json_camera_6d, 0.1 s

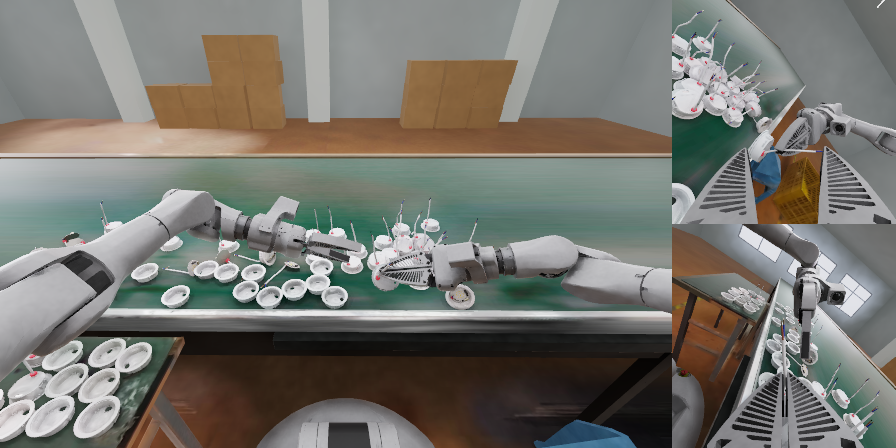R 119 117 661, -92 15 37, 2 -91 42, 3. L 34 70 655, 96 24 12, 20 -36 -91, 94. Base. Camera 617, 0 -84 -54
{"right": {"position": [0.119, 0.117, 0.661], "rotation": [-0.403, -0.395, -0.826, 0.020, -0.906, 0.423], "gripper": 0.003}, "left": {"position": [0.034, 0.070, 0.655], "rotation": [0.181, -0.902, 0.393, 0.204, -0.356, -0.912], "gripper": 0.094}, "base": [0.000, 0.000, 0.000]}

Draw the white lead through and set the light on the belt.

{"right": {"position": [0.130, 0.118, 0.672], "rotation": [-0.343, -0.771, -0.536, 0.234, -0.623, 0.746], "gripper": 0.000}, "left": {"position": [0.030, 0.066, 0.657], "rotation": [0.177, -0.906, 0.384, 0.211, -0.346, -0.914], "gripper": 0.096}, "base": [0.000, 0.000, 0.000]}
